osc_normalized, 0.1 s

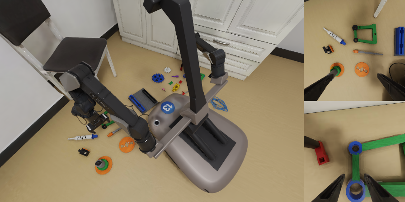R 263 -570 47, -1 -11 -99, -99 -16 2, 41. L 244 446 290, 0 -1 -100, -1 -100 1, 96. Camera -182 429 1061, 38 -38 -85, -71 -71 0

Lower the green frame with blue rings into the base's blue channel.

[-0.003, 0.002, -0.037, 0.000, 0.000, 0.000, 0.15, 0.000, 0.000, 0.000, 0.000, 0.000, 0.000, -1.00]
